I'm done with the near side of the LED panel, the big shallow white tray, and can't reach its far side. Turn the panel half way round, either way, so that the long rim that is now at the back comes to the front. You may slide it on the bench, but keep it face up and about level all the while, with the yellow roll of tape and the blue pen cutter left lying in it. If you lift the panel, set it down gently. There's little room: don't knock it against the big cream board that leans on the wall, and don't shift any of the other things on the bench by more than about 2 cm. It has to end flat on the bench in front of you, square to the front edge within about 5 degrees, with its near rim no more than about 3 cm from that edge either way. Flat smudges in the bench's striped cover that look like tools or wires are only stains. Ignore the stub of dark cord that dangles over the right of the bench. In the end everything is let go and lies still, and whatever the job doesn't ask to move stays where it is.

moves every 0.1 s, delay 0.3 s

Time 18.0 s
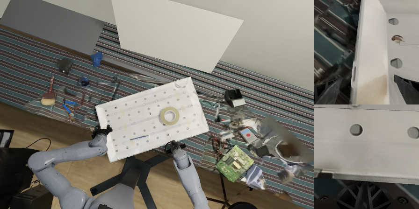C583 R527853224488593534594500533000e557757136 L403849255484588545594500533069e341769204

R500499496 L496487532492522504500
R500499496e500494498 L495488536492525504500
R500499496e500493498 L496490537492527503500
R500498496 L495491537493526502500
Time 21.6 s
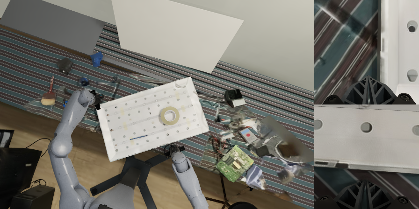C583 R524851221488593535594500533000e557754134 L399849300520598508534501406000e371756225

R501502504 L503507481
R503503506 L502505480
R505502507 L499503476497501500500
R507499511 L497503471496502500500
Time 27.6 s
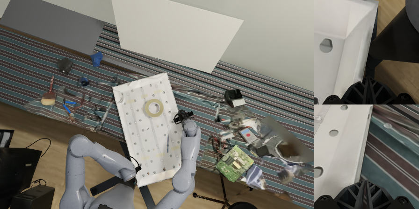C583 R540848285483578560593491537000e534767177 L459852173505597476413492451000e401753229

R474511495498495502500 L536498505504499494500e524491495
R476511496499495502500 L541498508505499494500
R476511498499495501500 L549498512505498493500e527494493
R476512498498496501500 L549497511505498492500e528490491
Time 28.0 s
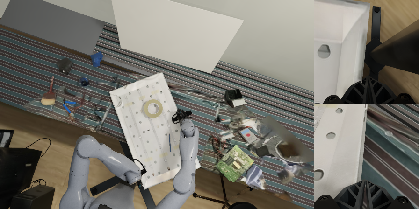C583 R537847286484576563592488538000e535766176 L466851168505597475413492452000e409754228

R472516497496495502500e492507506 L538499515505498495500e521489492
R477515501497496501500 L535501513505500495500
R495504502e493504505 L511499504
R496497503 L501495499
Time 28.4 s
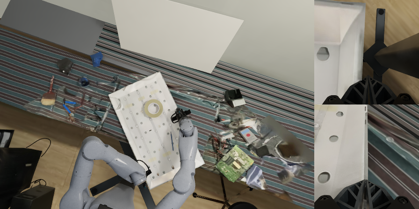C583 R531848288481575563590488542000e534767177 L479851169510597477413497451000e416753226

R505478505 L497478497e496478498
R505464508 L494466496e493467497
R503473506 L499476500
R501491503 L500493501
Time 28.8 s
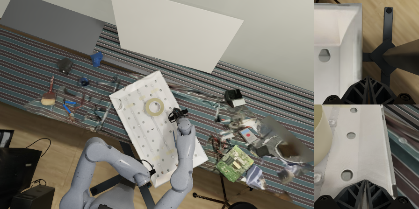C583 R531846289481577561590489543000e532767179 L481848168511597478413498450000e420750224

hold
hold
R500500500 L500500500
hold
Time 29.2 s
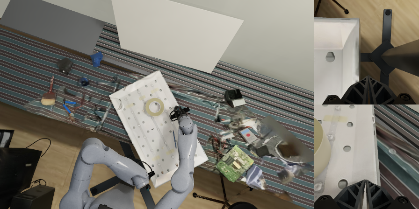C583 R532840290481576562590488542000e532764179 L481842168512597479413500451000e418744223

hold
hold
hold
hold
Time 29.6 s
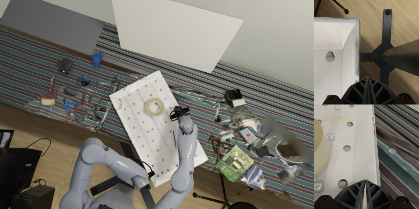C583 R532840291481576562590488543000e533763178 L481842168512597479413500451000e417743224

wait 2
R495493494 L496493510500496500540
R490486488499500499500 L492485519501492500540
R485480482498501499500 L489482533502489499540
R482478479498501499500 L486482539502487498540e464473500
R475480473498500500500 L481484550502484498535e456472498
R472481469498500499500 L478485559504483499520
R470485466498500499500 L476488561503481498506
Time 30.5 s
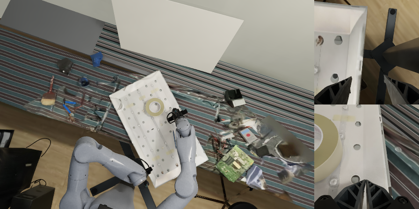C583 R526835284483579559590488543000e538757173 L476836178515597482421501439057e406739225

R469487466498500499500 L476490560502481498500
R470490466497500499500 L475493559501482497500e455493491
R469491466497499499500 L476494561501482497500e460494490
R469493466497499499500 L474496562501481497500
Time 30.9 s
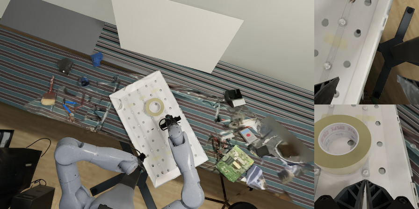C583 R514830270485582556590488542000e544750165 L467831202521597490438506422077e388732223

R469495466497500499500 L476496561501482496500
R469496466498500499500 L475498560501482496500
R468497466498499499500 L475499561500482496500
R468499465497499499500 L475501560500482496500
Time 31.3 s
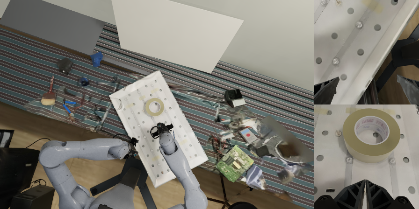C583 R501828257487585552590488543000e547748159 L458829225527596498460509409077e373732220

R468500466497500498500 L474502561500482495500
R468501466497500498500 L474504559499482495500
R467502465497499499500 L473505560499482495500
R467504465497499499500 L474507559499483494500
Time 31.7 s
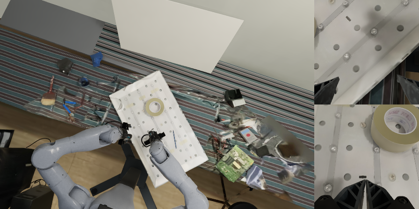C583 R489829243489587548590488542000e548747158 L450828249533594505483511402077e365735218

R467505466497499498500 L473508559498483494500e496520504
R467507466497498498500 L472511558498483494500e500522506
R467509465497498498500 L475511559498482493500
R467512465497499498500 L474514557497482493500
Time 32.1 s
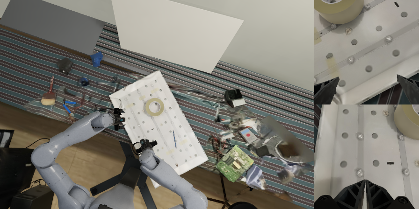C583 R477831229491589544590488542000e545746162 L440830273539591512508510401077e362741219

R467515465497499498500 L475516557498483493500
R472516469497498499500 L478518548498486494500
R476516474497498499500 L482519539498488495500
R484515481 L488516527499492497500
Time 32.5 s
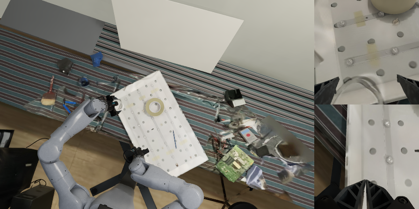C583 R465835216494591541590488542000e540747170 L431834297545587520533504406077e366749222

R489513486498499499500 L491514518499494498500
R495507493 L497508509499497498500
R498502497 L498504503
hold
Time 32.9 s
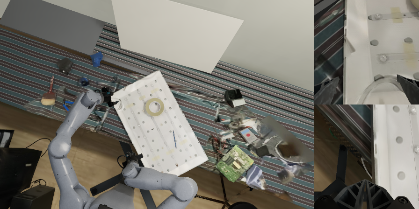C583 R457841208494592538589488543000e534750176 L426840309547585524545500411077e372756226

hold
hold
R501502500 L500502500
R501504501 L499505500
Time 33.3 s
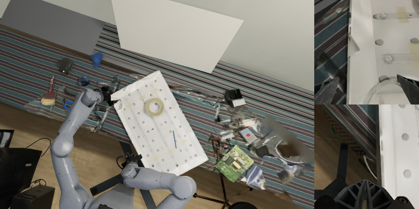C583 R457842208494593537589488544000e533751177 L426841310547585524546499411077e373758226

R502506501 L500506500
R501506500 L500506500
R501506500 L500505500
R500505500 L500505500
R501505500 L500505500
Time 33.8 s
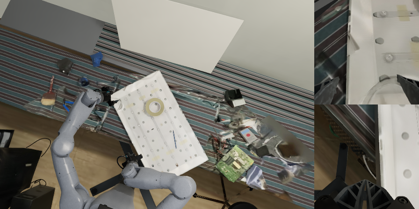C583 R457843208494592538589488544000e533751177 L426843310547585524546499411077e374759226

R501505501 L500505500
R502505501 L499506501
R502504501 L500505501
R502505501 L500505500
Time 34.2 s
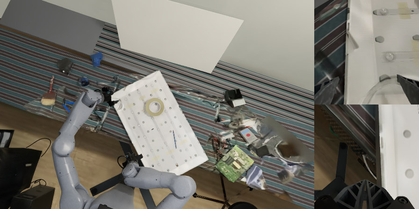C583 R458845208494593538589488544000e533752178 L426845310547585524546499411077e374760227

R502505501 L500505500
R502505501 L500506500
R502505501 L500505500
R502505501 L500505500
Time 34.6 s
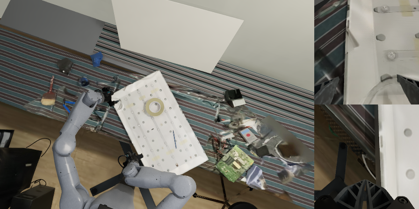C583 R458847208494593538589488544000e533753178 L425847310547585524546499411077e375761227

R502505501 L500505500
R502505501 L500506500
R502505501 L500505500
R502503500 L500505500
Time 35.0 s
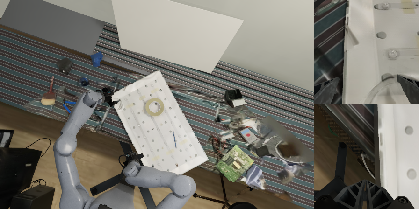C583 R459849209494593538589488544000e533754178 L426849310547585524546499411077e375763227

R501502500 L500505500
R500502500 L500505500
R500502500 L500505500
L500504501
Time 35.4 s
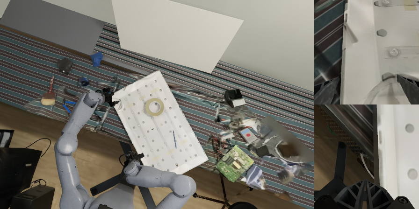C583 R459850209494593538589488544000e533755178 L426851310547585524546499411077e376764227

L500505500
L500505500
L500505500
L500505500
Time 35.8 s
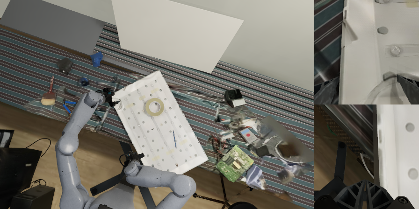C583 R459851209494593537589488544000e533755178 L426852310547585524546499411077e377765227

L499507499
L500500500
L500500500500500500500
hold
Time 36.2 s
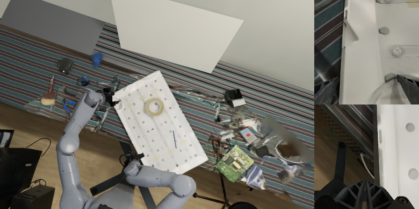C583 R459851209494593537589488544000e533755178 L426853311548584525546499411077e377766227

hold
hold
R502499501 L498499498500500501460
R505501502 L496496496500500502460
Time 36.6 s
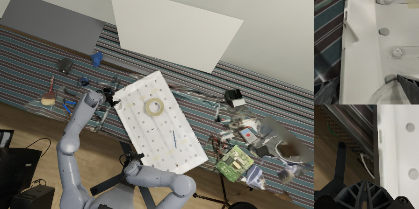C583 R459851209494593537589488544000e534755177 L426853311548584524546499411077e377766227

R506501503 L498499496499500501460
R505501502 L504501496499501500460
R504500502 L504500498499501499460
R505500502 L504500497499501499460
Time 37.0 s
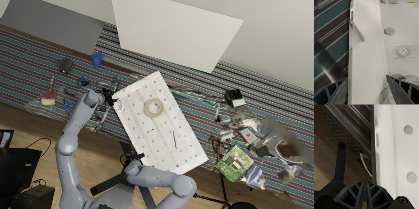C583 R460851209494593537589489544000e534755177 L424852311546585525547501412049e376765227

R508500502 L499500493500500500490
R511499502 L494502489500498500490
R513499500 L488504483499495499490
R514498499 L482503480499493500490
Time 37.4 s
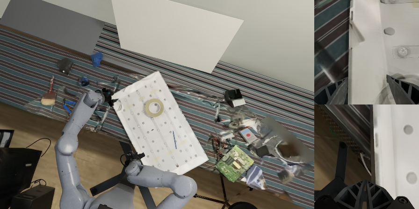C583 R460851209493593537589489545000e535755176 L424852310546585526547501412049e374764226

R516498497502503498500 L475504474498491500490
R517498497503503498500 L472506471498490500490
R514500500502503498500 L479508480498493501490
R514500500502503498500 L478509478498493502490
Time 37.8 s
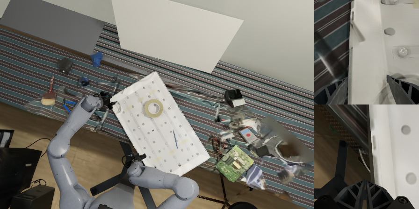C583 R463851206493593537589490544000e537754174 L420852304545584530555501416049e364761222

R517499499502504498500 L473508472498490502490
R517498499502503498500 L473507472498491502490
R518499499502503498500 L463511458498485502490e456503464
R519498500503504498500 L464511457497486501490
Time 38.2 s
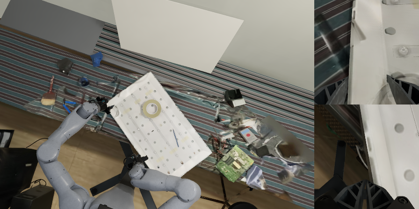C583 R467851205494592539590488542000e540754171 L416852299544584533560500420049e353759216

R517498500502504498500 L465511460498485502490e463507464
R517497501502503498500 L467511458496487500490e466508463
R519496504503504497500 L476511464497489502490
R518499503503503498500 L480513467497491502490
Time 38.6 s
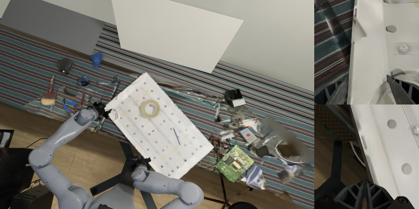C583 R471851202496592539591488539000e543754167 L407852286538583541573500432050e344759208

R518501504503503498500 L481514465497491502490
R521499504503504498500 L480515460496489502490
R518497505503504498500 L482517463495490501490
R519496505502504498500 L475516447496484502490e480504463
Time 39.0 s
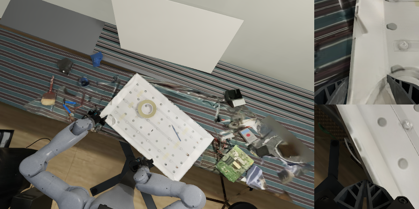C583 R476851201498591541592486537000e546753163 L402852277532582547581501442050e335761197

R520496506503504498500 L477515444495486502490
R518498508503503498500 L484514458495491502490
R518498509503503498500 L488513461495491501490
R518498509503503498500e507502486 L487513458495490502490e492500479
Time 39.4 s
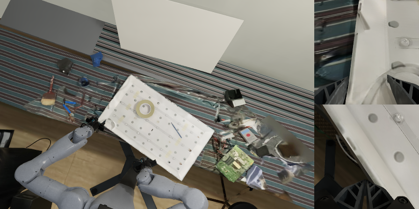C583 R482850201501590543593484533000e548753158 L398853266525582551589501455051e330762189

R518497510503503498500e507502486 L489513459495491501490
R512499508502502499500 L489515468495493502490e496500488
R510499508 L491513469494495501490
R510497508 L492517469494495502490e497500492
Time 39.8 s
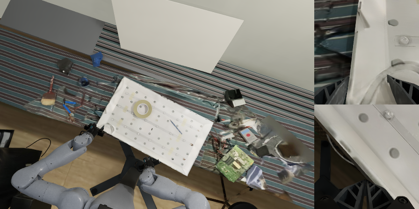C583 R487851202503590544593482531000e551753154 L396852258520582554593500464051e327761182

R511496509 L494516471495495502490
R510496510502502498500 L495517475495496501490
R509496509502502498500 L494515476494497501490
R509496509503501499500 L493519472494496502490
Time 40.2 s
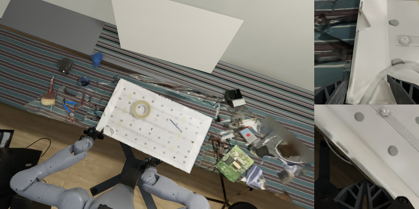C583 R489851202502590543594483531000e552753152 L395852253517582555595500470051e326761180

R508496509503501499500 L494519475494497501490
R508498508 L494516477494498501490
R508498508 L493521472493497502490
R508497508 L494520475493497502490
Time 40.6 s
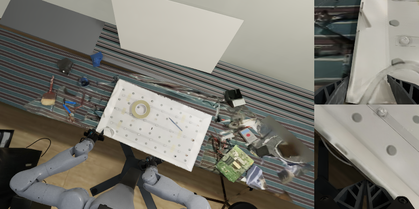C583 R490851203502590544594483530000e552752150 L396852251516582555596500472051e326761179

R506497507 L495519478493498502490
R506498507 L494516478493499502490
R506498507 L493513478493500501490
R506498507 L493511478493500501490
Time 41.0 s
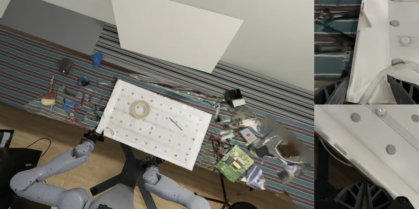C583 R491851203503590544594483530000e553752150 L396852249514581557597500476052e326761179

R500500500500500500500 L500500500500500500490
R500500500 L500500500
L500499500
hold
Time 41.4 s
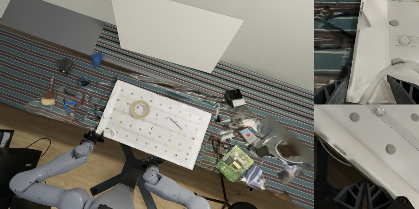C583 R492851203503590544594482530000e553752149 L395852248515581556597499476051e326761178

hold
hold
hold
hold
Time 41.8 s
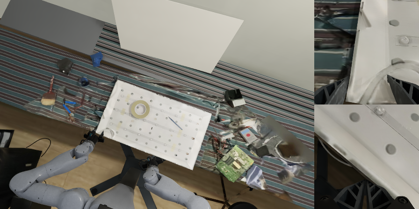C583 R492851203503590544594482530000e553752149 L395852248514582556597499476051e326761178

R499498498 L499497500500500500528
R498497495 L500495500500500500528
R497492493 L500491501501500499523
R497488492 L500489501501500499505
R498477495 L500480502
R499469500499500500500 L501471502
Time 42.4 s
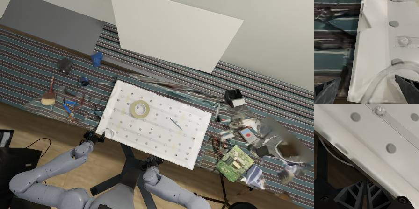C583 R491850202503590544594482530000e553751148 L395850248514582556597500476076e325761176

R500478504 L501479503
R501490505e502501494 L501492503
Re502504496
hold
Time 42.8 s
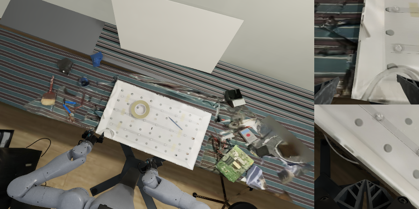C583 R491841201503590543594483530000e554749144 L395842248515581557597500476077e324761173

R499501498
hold
hold
hold
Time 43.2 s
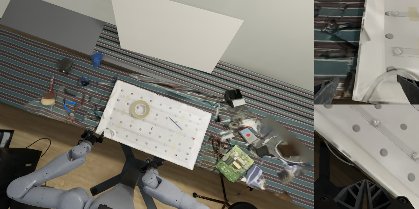C583 R491841201503590543594483530000e554749143 L395842248515581557597500476077e324761172

hold
R502493507 L500492502
R504487514 L501484505
R507482520 L501478508
R507481521 L502476508
R506484518 L502481506
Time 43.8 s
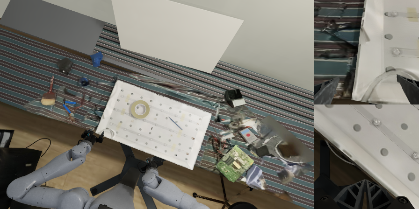C583 R492839203503591542594483530000e554748143 L396840249515582556597499476077e324761172

R504488514 L501486505
R502494506 L500493502
R501498503 L500497501
hold
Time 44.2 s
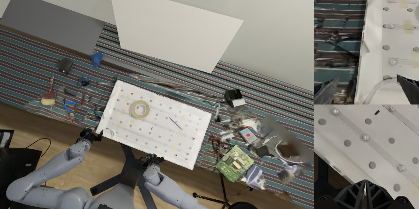C583 R494833209503590543594483530000e554745142 L397832251515581556597499476077e324761171

hold
hold
hold
hold
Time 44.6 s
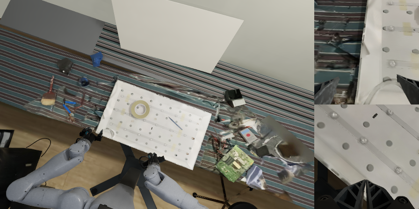C583 R494833210503590543594482530000e554744142 L396832251515581557597499476077e324761171

hold
hold
hold
hold
